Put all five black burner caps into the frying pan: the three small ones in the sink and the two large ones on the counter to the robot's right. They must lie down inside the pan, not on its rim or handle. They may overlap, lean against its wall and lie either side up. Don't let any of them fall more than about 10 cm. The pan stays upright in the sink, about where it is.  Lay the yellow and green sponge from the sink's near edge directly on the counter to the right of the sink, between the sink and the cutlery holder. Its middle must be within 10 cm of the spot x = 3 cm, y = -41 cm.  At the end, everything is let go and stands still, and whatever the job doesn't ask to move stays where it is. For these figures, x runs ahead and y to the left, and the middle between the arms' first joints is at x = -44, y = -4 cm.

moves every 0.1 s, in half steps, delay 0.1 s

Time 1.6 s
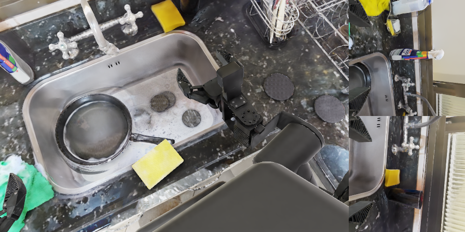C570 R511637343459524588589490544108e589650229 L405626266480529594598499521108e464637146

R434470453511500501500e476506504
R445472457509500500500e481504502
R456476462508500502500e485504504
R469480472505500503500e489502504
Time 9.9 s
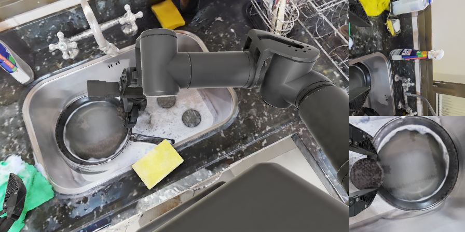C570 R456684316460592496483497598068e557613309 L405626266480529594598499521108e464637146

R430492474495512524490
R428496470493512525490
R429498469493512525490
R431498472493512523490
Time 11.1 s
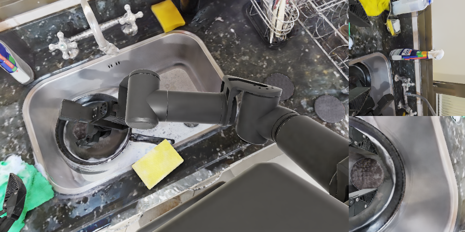C570 R422691306432573500500500600068e546627295 L405626266480529594598499521108e464637146

R477530487
R486520491
R494508495499500502514e495490506
R497502496499500502512e501488512
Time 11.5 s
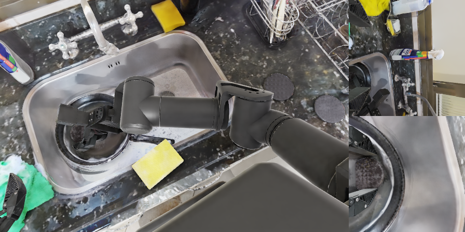C570 R418695304432573499500501600068e542627293 L405626266480529594598499521108e464637146

R506480507503500499510
R509458504
R503464504
R500484504
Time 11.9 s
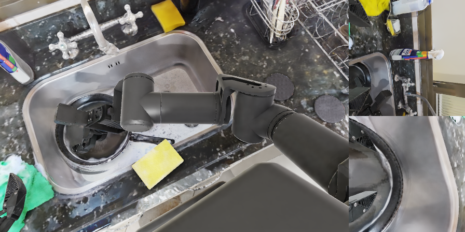C570 R419691303432573499500500600079e543625295 L405626266480529594598499521108e464637146

hold
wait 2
R527488508
R552474516
R554474521
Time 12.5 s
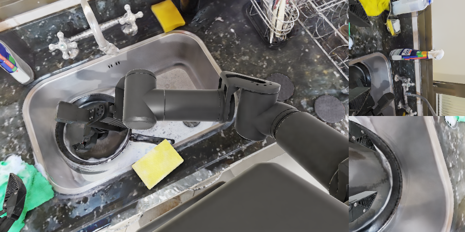C570 R424688305432573499500500600079e548625297 L405626266480529594598499521108e464637146

R556480517499502497500
R563484516
R565484522500502496500
R569492522501502494500
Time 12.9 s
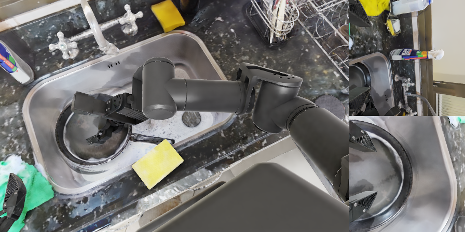C570 R434684308433574500500501600079e557625301 L405626266480529594598499521108e464637146

R568494519501502494500
R569500522499502493500
R568500521500502491500
R569502523500502491500
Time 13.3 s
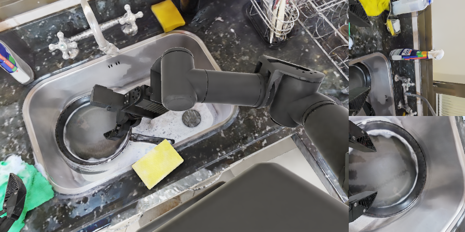C570 R450684312438578500502501600079e568623304 L405626266480529594598499521108e464637146

R565502522500502491500
R567506527498504486500
R567508531498506481500
R560506537500506482500
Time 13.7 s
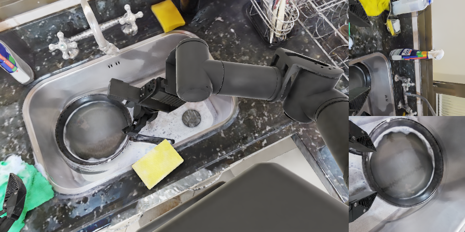C570 R462685316445583500504502600079e574621306 L405626266480529594598499521108e464637146

R556508540499506479500
R556512540498506477500
R554512545498508475500
R550514543498508472500
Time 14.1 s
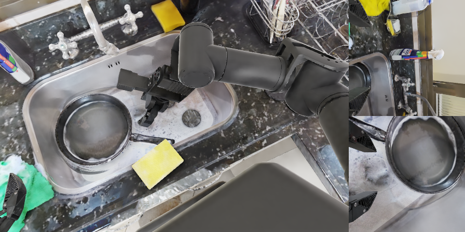C570 R476688325461592501509502600079e572615309 L405626266480529594598499521108e464637146

R545518545497508468506e453450524
R540518543497508468506e446444525
R527510537501506478505
R520508527501504483500
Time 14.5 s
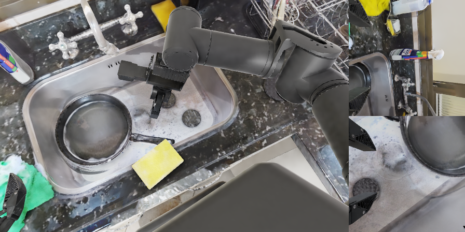C570 R484691333480598501515502599084e565608313 L405626266480529594598499521108e464637146

R521512521497504483500
R518510522499504484500e464460510
R517508521500504487500e471458511
R515504525503502488500
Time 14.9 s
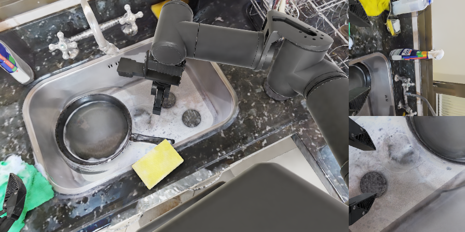C570 R488694335489599499518503598084e559604314 L405626266480529594598499521108e464637146

R507502512501500494500
R504502506500500496500
R507504510501502494500e482472505
R508504511500502491500e478468505
